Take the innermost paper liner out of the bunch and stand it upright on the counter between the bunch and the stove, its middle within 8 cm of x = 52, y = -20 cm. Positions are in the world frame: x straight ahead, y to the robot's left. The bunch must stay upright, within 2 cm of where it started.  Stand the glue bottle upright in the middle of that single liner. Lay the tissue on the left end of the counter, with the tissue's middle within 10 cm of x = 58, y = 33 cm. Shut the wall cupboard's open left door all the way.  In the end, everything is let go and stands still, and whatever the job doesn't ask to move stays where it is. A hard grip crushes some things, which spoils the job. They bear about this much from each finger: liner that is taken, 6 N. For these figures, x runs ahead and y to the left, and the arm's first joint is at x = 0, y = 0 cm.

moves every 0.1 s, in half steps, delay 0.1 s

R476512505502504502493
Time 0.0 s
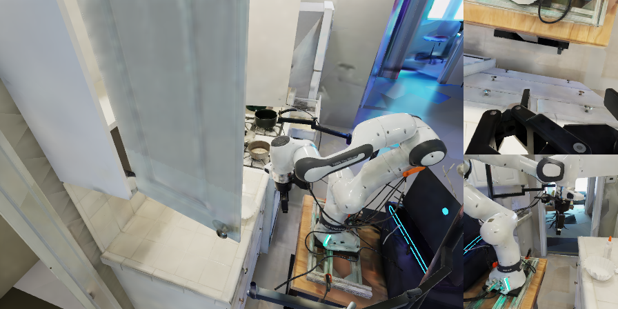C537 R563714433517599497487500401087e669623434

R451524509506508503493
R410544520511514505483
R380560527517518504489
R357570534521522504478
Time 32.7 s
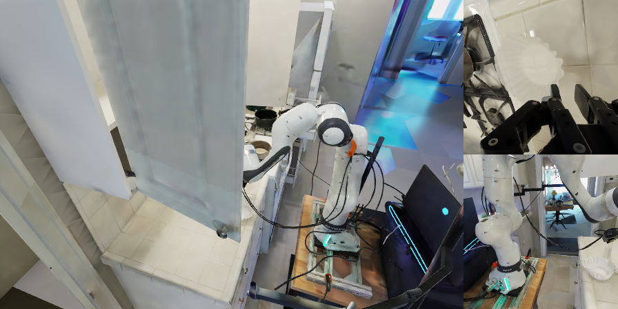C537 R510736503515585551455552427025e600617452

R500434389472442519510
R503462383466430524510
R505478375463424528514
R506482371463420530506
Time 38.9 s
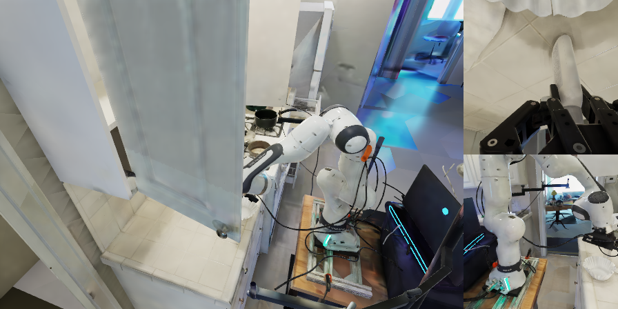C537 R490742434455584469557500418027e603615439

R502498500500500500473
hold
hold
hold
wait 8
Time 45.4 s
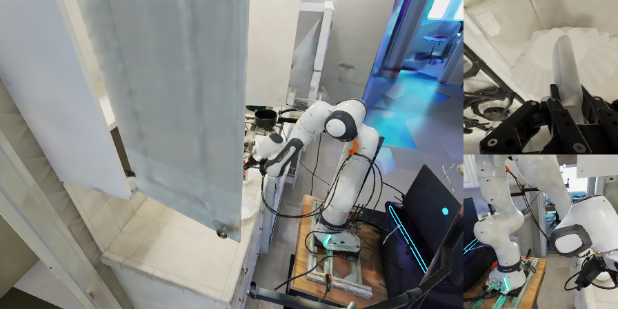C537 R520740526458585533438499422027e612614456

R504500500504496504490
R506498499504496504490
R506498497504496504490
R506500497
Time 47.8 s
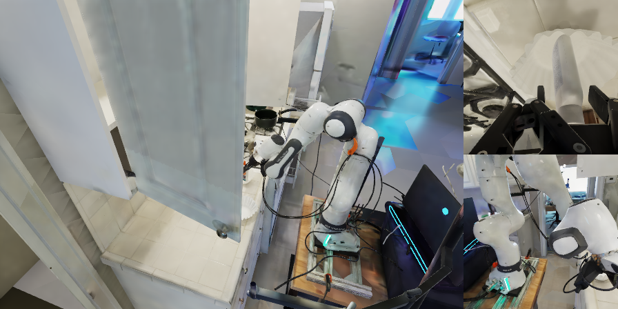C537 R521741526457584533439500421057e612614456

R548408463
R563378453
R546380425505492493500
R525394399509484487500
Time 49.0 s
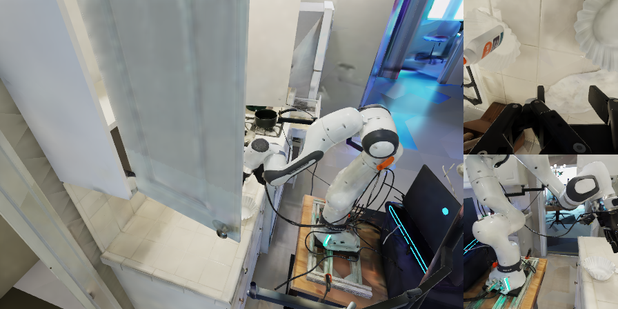C537 R509723478478590537480533408055e626613432

R391606403514466460478
R400612414512470466487
R415596437507478475487
R426578452506486483493
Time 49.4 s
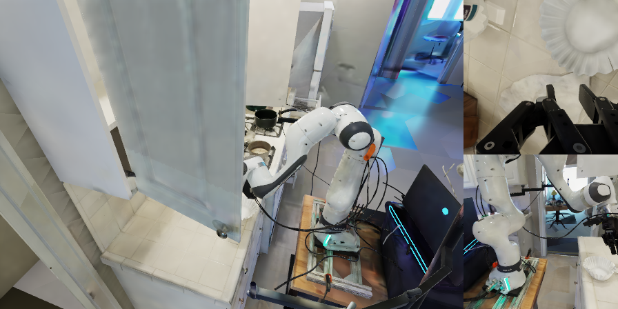C537 R499736462490590542507542410033e607614443

R443550474505494491500
R457526489
R468510499
R474500503505502506500
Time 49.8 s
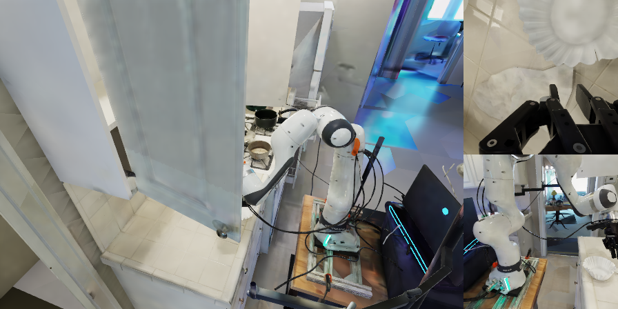C537 R494744457495591541516542410028e595619450

R478498504505502506500
R484500502
R490504501
R494504501
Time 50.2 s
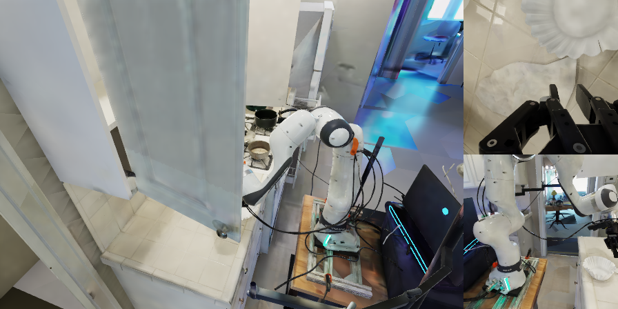C537 R492743458493590543515544411028e594619450

R496504502
hold
hold
hold
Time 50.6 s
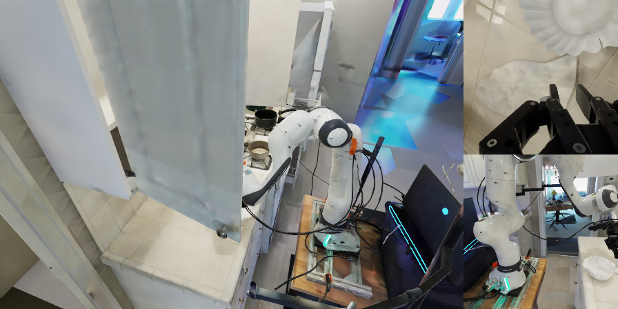C537 R491744458493590543514544411028e592620451

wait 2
R504528502
R504556504
R505576508
R505586506
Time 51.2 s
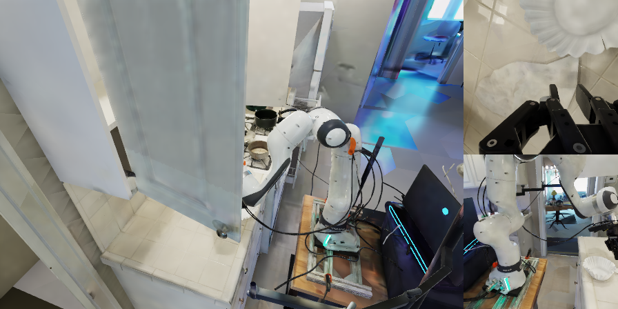C537 R491747459493589545514545412028e591621451

R501572512
R496554519
R493530513
R490512505
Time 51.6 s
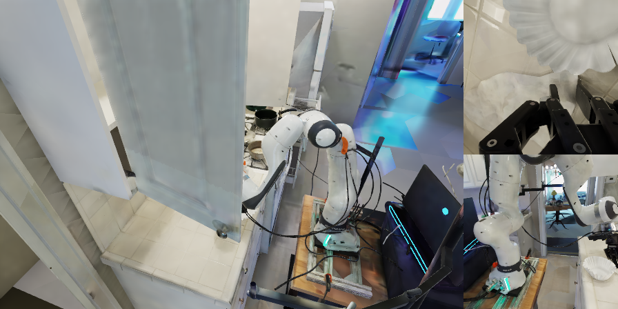C537 R492757462495589545515545412028e586624455

R492504497496498504500
R491500493496498504500
R493502493
R495502492
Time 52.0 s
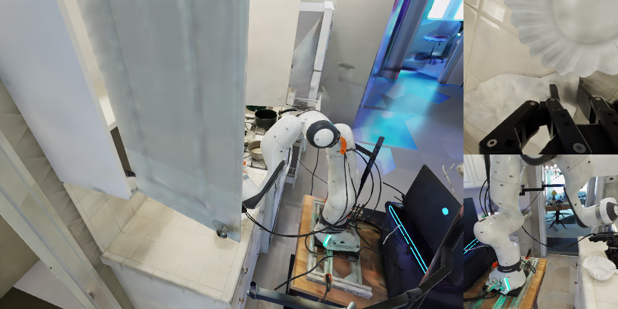C537 R492758463495589545515545412028e585625455

R497502494
hold
hold
R504502502
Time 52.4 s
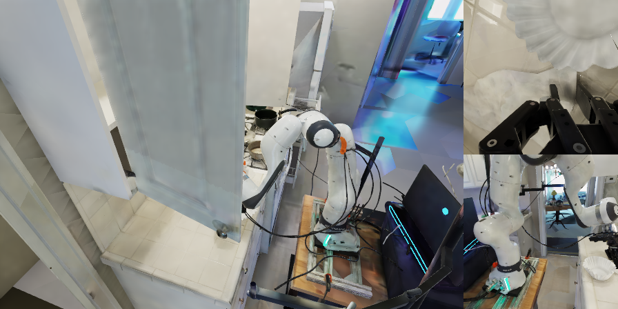C537 R490758462493590544514544411028e585625455

R504502502
R504502502
R504500502
hold
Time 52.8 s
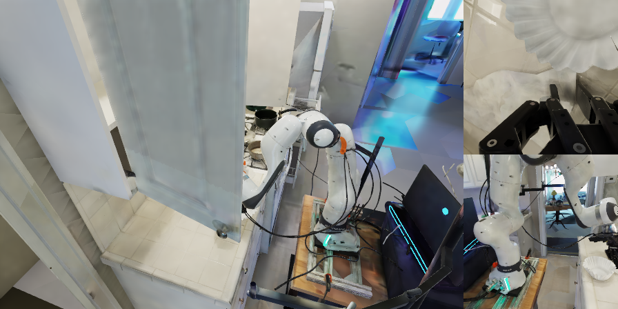C537 R491758462493590543514544411028e585625456

hold
hold
hold
R500498502500500500472
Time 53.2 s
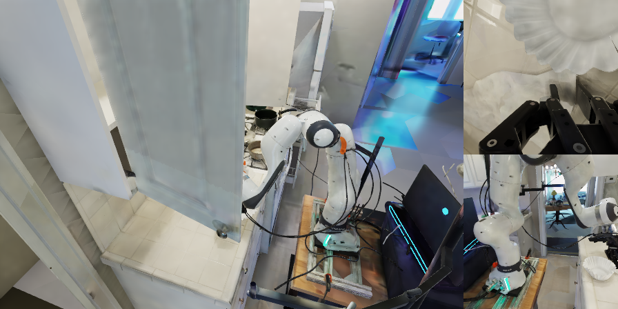C537 R491758462493590543514544411028e585625456

R500498500500500500472
R500498500500500500474
R500498500500498500484
R500498500500498500492
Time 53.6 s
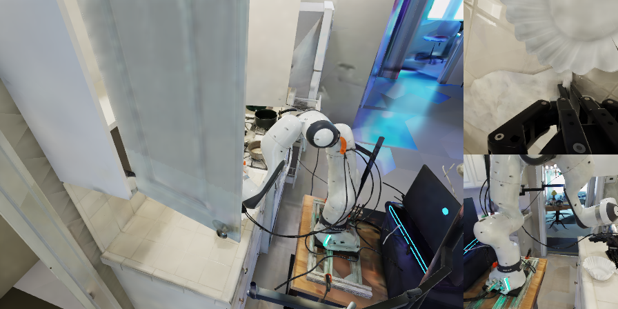C537 R491758462493590543514544411008e585625456

R500498500500500500492
R502498500500500500492
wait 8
R490466497
R481436496
R467390475492500497492
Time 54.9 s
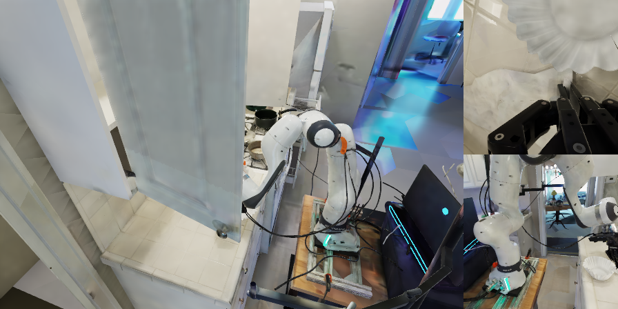C537 R490757462492590543514544411008e586624455

R457354456485500494492
R452340425475500489492
R451342399464500486492
R453354382458498482492
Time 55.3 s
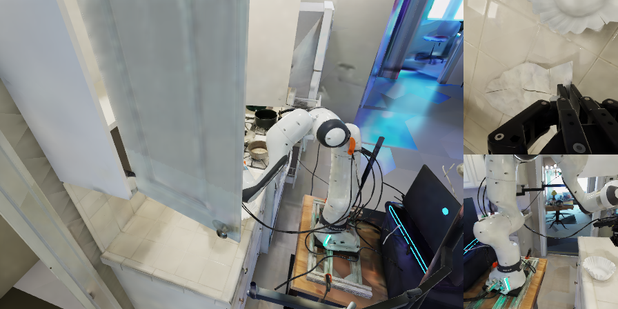C537 R484737455492593536513537408008e592620451

R450364375452498481492
R451380383452498481492
R452392391454496483492
R458420408460496484492
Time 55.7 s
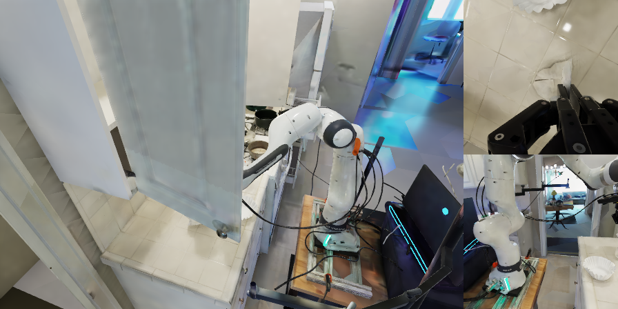C537 R478715439497598518514518403008e594619448

R464444423466496484492
R474476444474496487492
R482494462481496488492
R487506473485496490492
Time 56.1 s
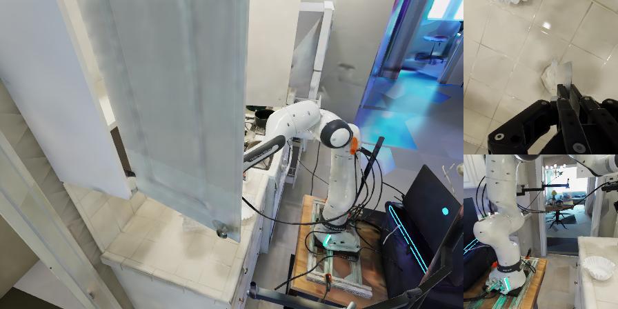C537 R474705430499600507514507401008e591620449

R493506477487496489492
R496504478489496491492
R496502478489496491492
R494502483491498493492
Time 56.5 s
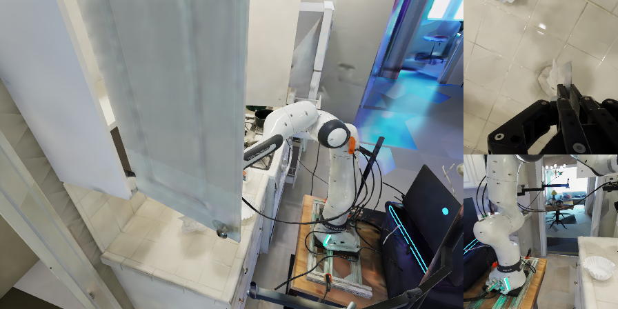C537 R474706429501600504515503401008e589621450

R493500489493498495492
R494500497
hold
hold
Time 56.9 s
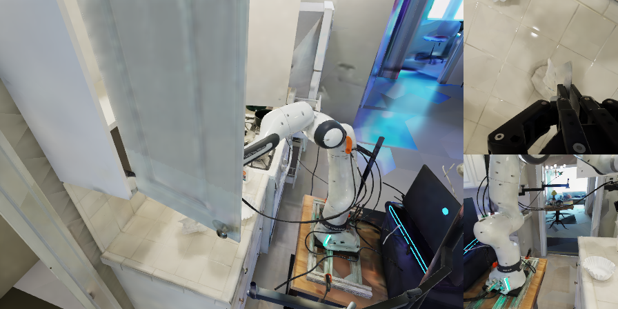C537 R473706427504600500516499401008e587623451

hold
R504498502
R504498502
R504498502
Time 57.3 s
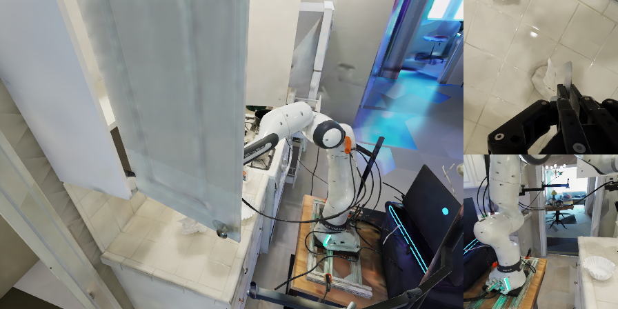C537 R472706427504600500516499401008e586623451

R504498504
R504498504
R504498504
R509508475
R514516444
R522538401
R526556368
R525584355501504506492
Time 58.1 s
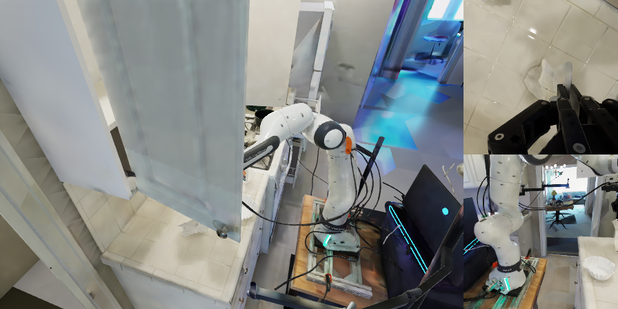C537 R474708419505600500518499402008e586623449

R519604355501504510492
R513630374500504514492
R507646393502504516492
R501654419500504518492
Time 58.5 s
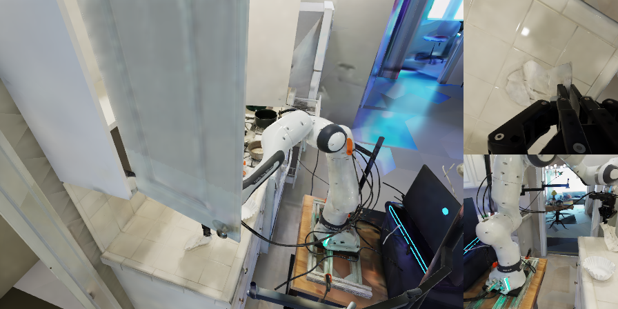C537 R479721397502600499518499402008e584624445

R499652436500504518492
R497644452498504520492
R496634462498504522492
R495610470498502520492
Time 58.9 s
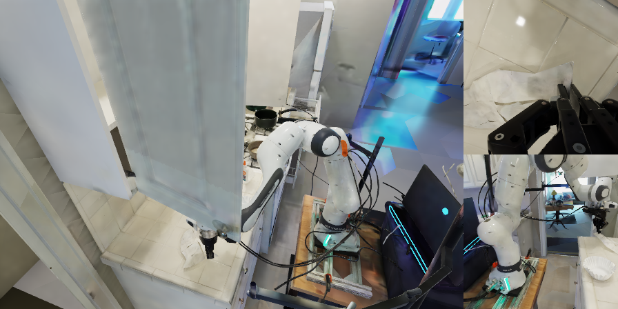C537 R480742388495600499517500401008e578628443

R497588476498502516492
R496554480497502512492
R494528485497502510492
R495512487499502508492
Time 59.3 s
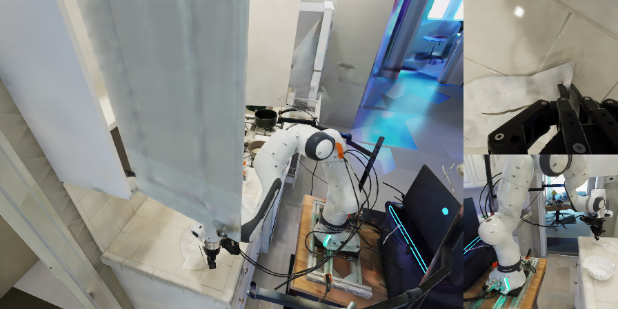C537 R480754386489599498517500401008e574631442

R497508488499500506492
R497508488
R497508488
R499508488
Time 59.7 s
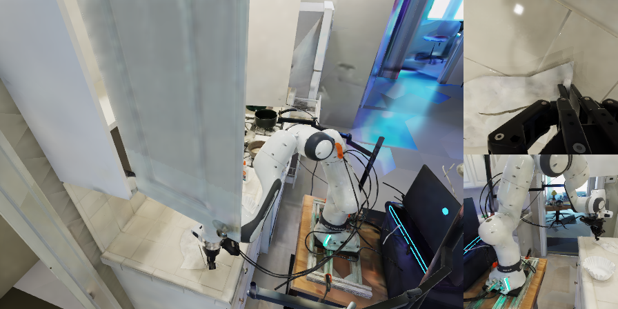C537 R480754385488599498516500401008e574631442

R501508490
R501506494
R500502496
hold
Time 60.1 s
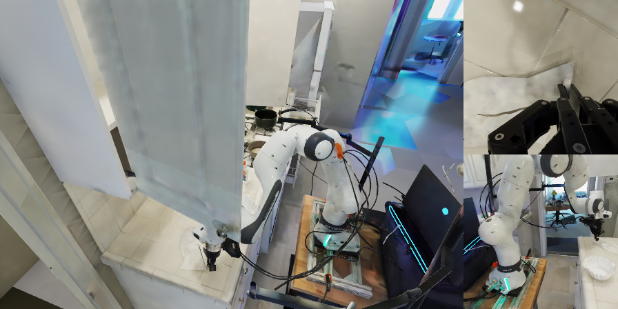C537 R480755384486599498516500401008e574632442

hold
R500498500500500500522
R500498500500500500522
R500498500500500500521
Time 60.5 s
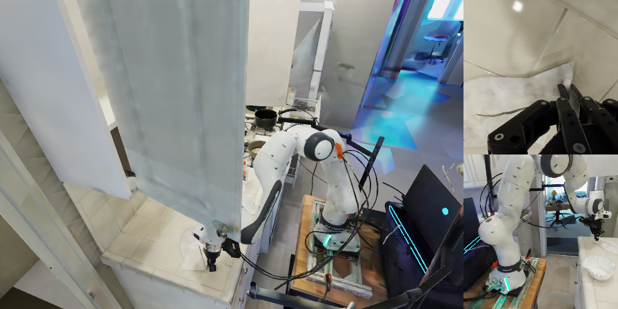C537 R480755384486599498516500401013e574632442

R498498502500500500512
hold
hold
hold
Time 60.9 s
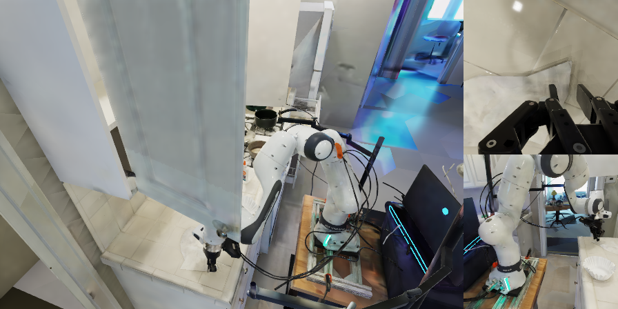C537 R480755384486599498516500401030e574632442

hold
hold
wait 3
R515476494
R531454491
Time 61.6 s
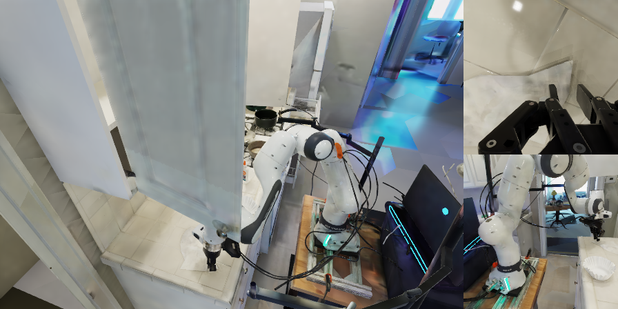C537 R480755384486599498516500401030e574631442

R559418488501504508500
R589390490502508514500
R618372497501514530487
R640364507501520546487
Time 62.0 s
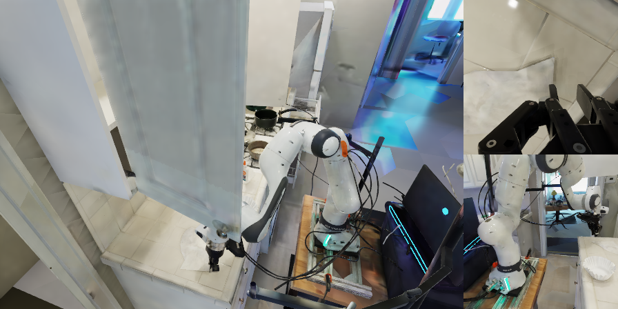C537 R483746379482598495516498401029e582626441

R649370522502524554481
R655376536502528558491
R640390545502528554486
R622398545502526552494
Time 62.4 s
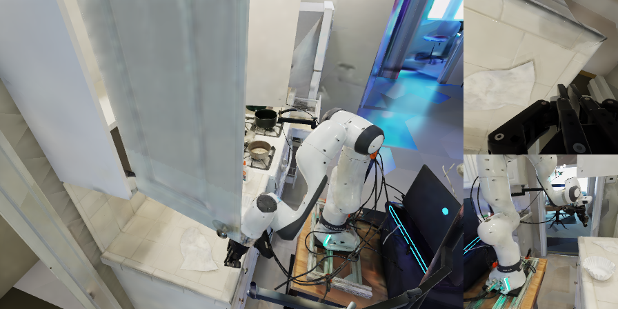C537 R501728374459591495509499400008e611614433

R593416542503522542492
R571432539500520534500
R544454533498514522500
R525472527498510514500
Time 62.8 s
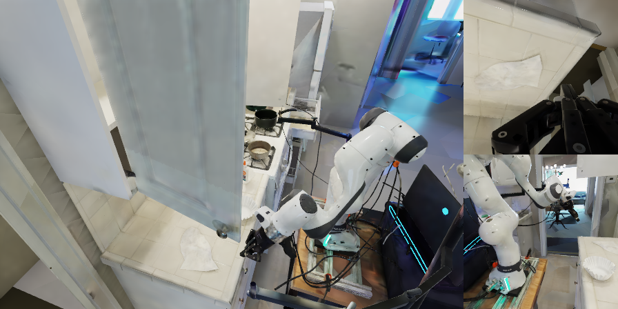C537 R514717377442582500501501400000e640614426

R512486521497506506500
R507494513496506502500
R505496508494504503500
R505496506494504503500
